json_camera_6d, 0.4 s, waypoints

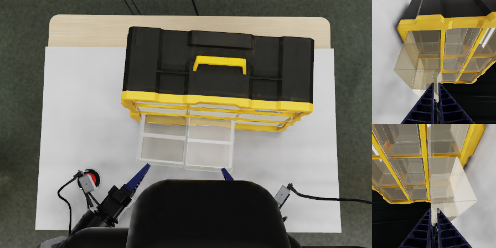R 95 116 1129, -47 -86 18, 3 19 98, 12. L -97 106 1132, 58 -80 17, 3 -18 -98, 10. Camera 1233, 0 -16 -99
{"right": {"position": [0.095, 0.116, 1.129], "rotation": [0.884, -0.464, 0.064, 0.031, 0.193, 0.981], "gripper": 0.012}, "left": {"position": [-0.097, 0.106, 1.132], "rotation": [-0.815, -0.574, 0.079, 0.035, -0.185, -0.982], "gripper": 0.010}}

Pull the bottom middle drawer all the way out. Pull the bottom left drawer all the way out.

{"right": {"position": [0.095, 0.118, 1.128], "rotation": [0.885, -0.462, 0.064, 0.030, 0.193, 0.981], "gripper": 0.026}, "left": {"position": [-0.098, 0.110, 1.131], "rotation": [-0.817, -0.572, 0.080, 0.035, -0.187, -0.982], "gripper": 0.023}}
